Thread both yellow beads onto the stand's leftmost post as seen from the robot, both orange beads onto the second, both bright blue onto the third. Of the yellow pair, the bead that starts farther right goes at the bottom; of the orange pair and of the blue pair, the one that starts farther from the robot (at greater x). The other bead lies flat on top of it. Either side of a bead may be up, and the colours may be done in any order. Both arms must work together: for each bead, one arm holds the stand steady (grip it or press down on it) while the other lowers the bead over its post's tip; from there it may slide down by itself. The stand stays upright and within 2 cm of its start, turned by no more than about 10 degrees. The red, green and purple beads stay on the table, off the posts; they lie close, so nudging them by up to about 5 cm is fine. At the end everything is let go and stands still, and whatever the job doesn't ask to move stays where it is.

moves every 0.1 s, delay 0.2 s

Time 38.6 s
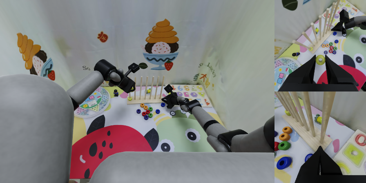C546 R543665388442559556570500572000e574593282 L494619372541582539570499428028e433573283

R500503497 L495481528
R500503497 L499486518
R500503497 L500493515
R500503497 L498497515
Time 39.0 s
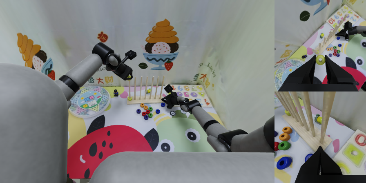C546 R543665388442559556570500572000e574593282 L490610384541582540571499429028e436565291

R500503497 L496500515
R500503497 L499498512
R500503497 L502500507
R500503497 L503502503
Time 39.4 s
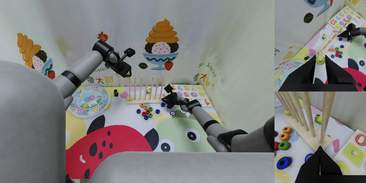C546 R543665388442559556570500572000e574593282 L489610389541582539571499429028e438562293

R500503497 L503505502
R500503497 L502506502
R500503497 L502506501
R500503497 L502504501
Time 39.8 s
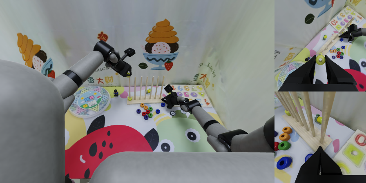C546 R543665388442559556570500572000e574593282 L489611391541582540570500429028e439562294

R500503497 L502502500
R500503497
R500503497 L502499500
R500503497 L502499500
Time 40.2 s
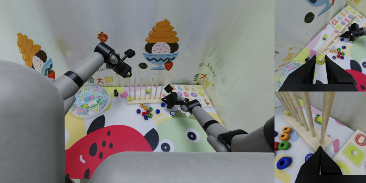C546 R543665388442559556570500572000e574593282 L489613391541582540570500429028e439562294

R500503497 L502499500
R500503497 L502499500
R500503497
R500503497
R500503497
R500503497
R500503497 L501501503
R500504497 L502503506
R500503497 L502503504
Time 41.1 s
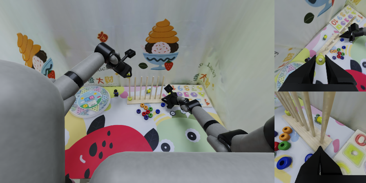C546 R543665388442559556570500572000e574593282 L489613391541582540570500429028e440563295

R501503497 L501502502
R501504496 L500504500
R500503497 L499506500
R500503497 L499506500
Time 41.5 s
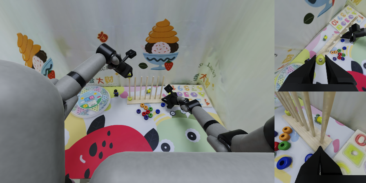C546 R543665388442559556570500572000e574593282 L490614393541582540570500429028e441563295

R500503497 L499506501
R500503497 L500506501
R500503497 L500504500
R500503497
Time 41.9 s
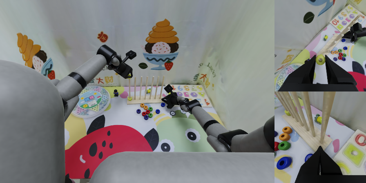C546 R543665388442559556570500572000e574593282 L490616393541582541570500429028e441563295

R500503497
R500503497
R500503497
R500503497
R500503497
R500503497
R500503497 L500500500500499500514
R500503497 L500500500500499500513
R500503497 L500500500500500500512
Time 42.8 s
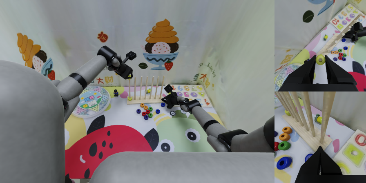C546 R543665388442559556570500572000e574593282 L490617393541582540570500429028e442564296

R500503497
R500503497 L499498501
R500503497
R500503497
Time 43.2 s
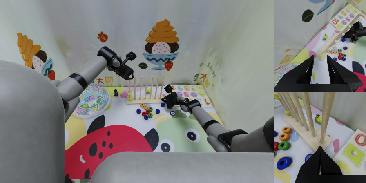C546 R543665388442559556570500572000e574593282 L490618393541582540570500429039e442564295

R500503497 L499489497
R500503497 L499479495
R500503497 L504483482
R500503497 L508490473501498501500
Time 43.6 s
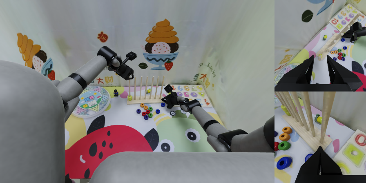C546 R543665388442559556570500572000e574593282 L491616392542582539570499428039e441564295

R501503497 L509500473
R500502498 L514515478498494501500
R500500499 L521517484499490501500
R500499499 L536517482499490498500
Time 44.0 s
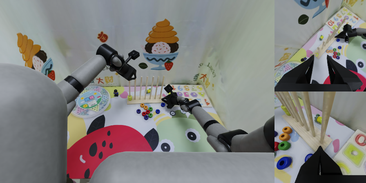C546 R543665388442559556570500572000e574593282 L494612384540582542572501430039e439568291

L526510488499495498500
R500497499 L522511493499494499500
R500494500 L523513497500490501500
R500492500 L535519493499490499500
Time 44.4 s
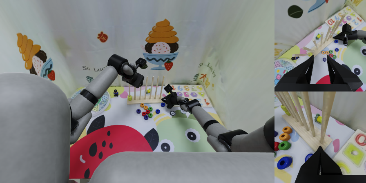C546 R543665388443560556570500572000e575593282 L503618379535582546579500439039e447580289

R499493501 L525516491498494499500
R503487503 L521514495499494499500
R506480504 L523516499500491500500
R509476505 L532520498499489499500e552520489
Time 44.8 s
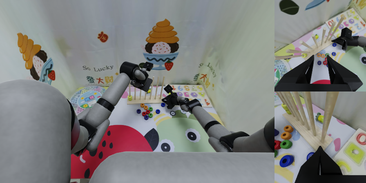C546 R544665386443561555569500572000e576593280 L513624377529582550586500449039e460589287

R506482505 L524513497499494499500e540515490
R511484504 L525513497499494498500
R519482503 L523517500499491500500
R526478505 L531522499499489499500
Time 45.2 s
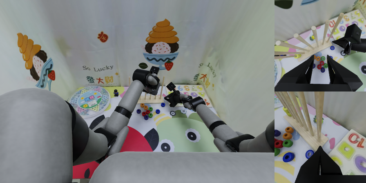C546 R547661387444562555570500571000e580593278 L522630377523582553591501459039e475595284

R519481507 L522514498500493499500e534503491
R518484506 L521513500500493499500e534500491
R522483506 L525518501500491498500
R528481507 L530524501499490498500
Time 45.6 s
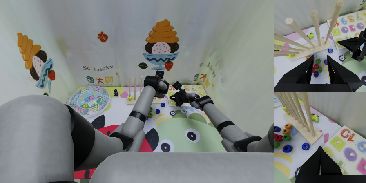C546 R556658386444562555570500571000e584592276 L530638378515582556596502471039e489596281

R521483508 L518515500499493499500
R511484509503499501500 L515514500500494499500
R507484509503498501500 L513518503501494500500
R507483509503499501500 L515521500499494499500
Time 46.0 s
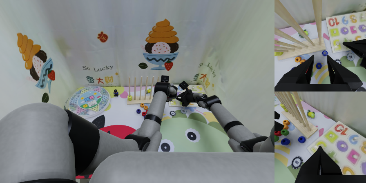C546 R565657385445563554571501571000e588591276 L539646378510582557598500481039e501594279

R507483509504499501500 L512517499499495499500
R507484509503499502500 L510509502500496499500
R502485509503499502500 L507507501
R500485509504500502500 L504507501
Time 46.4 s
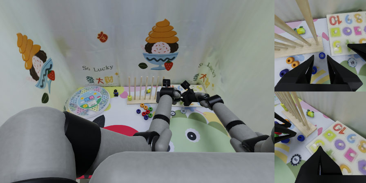C546 R568657385444563553570501572000e588590276 L543654379507582557599500489039e508590280

R497484509504500502500 L501507501
R498486508503500501500 L500504502
R499486509503500501500 L501502503
R500487508503500501500 L501504503
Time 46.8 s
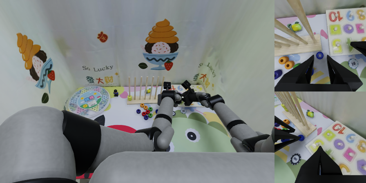C546 R568656385443563553569502572000e589589276 L545658378507582556599499490039e509588282

R499490506 L500505502
R500492505 L500501502
R500494503 L501497502
R500496502 L501496503
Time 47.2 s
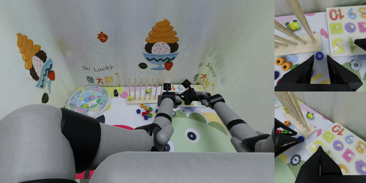C546 R568655386443562554570501572000e589589277 L545661378506582556599499490039e509586284

R500498501 L500497502
L499497502
L499498501
L499498502
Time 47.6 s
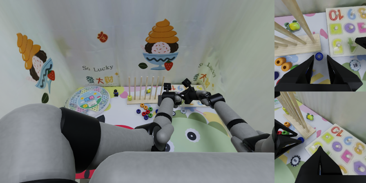C546 R568653387443561555569501572000e589589277 L545660378506582557599499490039e509586285

L499499501
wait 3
L499503501
L497507503
L498510502
L501508501
L504507502
L503509502
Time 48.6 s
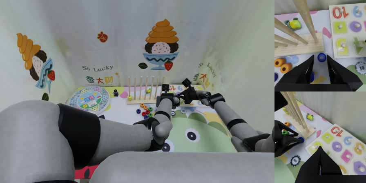C546 R568653387443561555569501572000e589589277 L543664379505582557600500491039e508584288

L506503502
R500503499 L506501503
R501506497 L503503500500501500461
R500503498 L503503499500501500461
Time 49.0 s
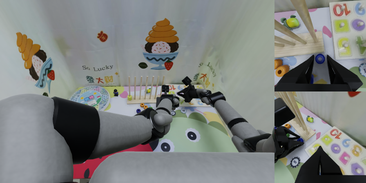C546 R568651388442560556569499572000e589589277 L543666379505582557600500491039e508579292

L503502500500500500473
L502502499500500500473
R500502499 L502502498500500500473
R500502498 L498489499
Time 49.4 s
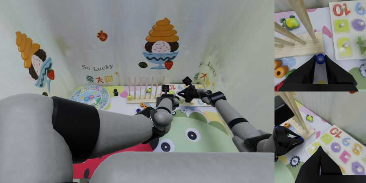C546 R568650388443561555569500572000e590589276 L544666380505582558600500490028e508579291

L494479499
R492501500 L494474494499504499490
R484502501 L492477490497509499490
R480503500 L491474492498511499490
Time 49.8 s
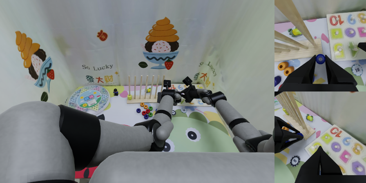C546 R568651390443561555569500572000e590590278 L544657384506580559599501489028e508586287

R474505500 L490471494499512500490
R470506500 L491469496500514499490
R467507500 L489469497500514500490e477508500
R467509500 L487468498500514500490e474504504
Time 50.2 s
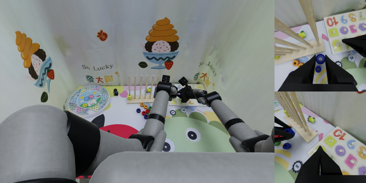C546 R560652390443561555570500572000e588591279 L539646381514582556597501474028e502594281

R470511500 L487467498500514500490
R471512500 L485468498500514500490
R480515500 L485469498500514500490
R487514500 L484470498500514501490
